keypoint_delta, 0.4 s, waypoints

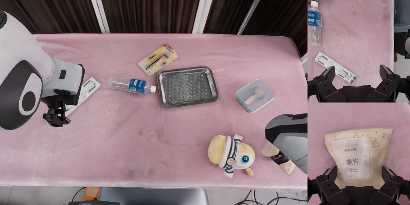R 490 855 161, 0 100 1, -70 0 -71, 85. L -248 555 233, 1 100 2, -7 2 -100, 85. Camera 868, -1 92 40, 100 2 0

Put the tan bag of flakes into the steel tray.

R499502500493501489510500509
